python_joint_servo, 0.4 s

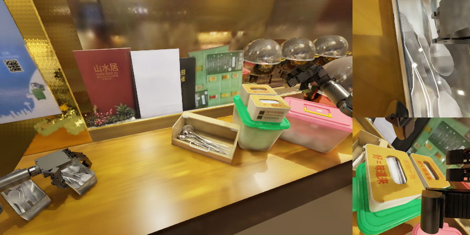R joints -36 51 -132 64 145 22 124, 750 -539 416, 42 69 -59, -77 61 16, 70, tips -59 -53 145, -78 -132 143, -55 -153 142, -6 -90 63. L joints -94 -57 -119 57 -107 -74 -78, 494 503 41, -18 -8 -98, 97 -18 -17, 96, tips -58 61 141, -84 173 130, -54 185 130, -11 105 32. Torso joints 28. Base. Camera 53 -1 706, 81 0 -58, 1 -100 0
right.servo_j([-0.621, 0.890, -2.303, 1.115, 2.531, 0.390, 2.173])
right.gripper.move(0.070)
right.move_thumb(-0.059, -0.053, 0.145)
right.move_index(-0.078, -0.132, 0.143)
right.move_middle(-0.055, -0.153, 0.142)
right.move_ring(-0.006, -0.090, 0.063)
left.servo_j([-1.640, -0.999, -2.071, 1.004, -1.861, -1.298, -1.359])
left.gripper.move(0.096)
left.move_thumb(-0.058, 0.061, 0.141)
left.move_index(-0.084, 0.173, 0.130)
left.move_middle(-0.054, 0.185, 0.130)
left.move_ring(-0.011, 0.105, 0.032)
torso.move(0.028)
base.move(0.000, 0.000, 0.000)

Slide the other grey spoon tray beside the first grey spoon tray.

right.gripper.move(0.072)
right.move_thumb(-0.059, -0.053, 0.144)
right.move_index(-0.078, -0.131, 0.143)
right.move_middle(-0.055, -0.152, 0.142)
left.servo_j([-1.670, -0.953, -2.112, 0.887, -1.866, -1.350, -1.311])
left.move_thumb(-0.057, 0.062, 0.141)
left.move_index(-0.084, 0.174, 0.130)
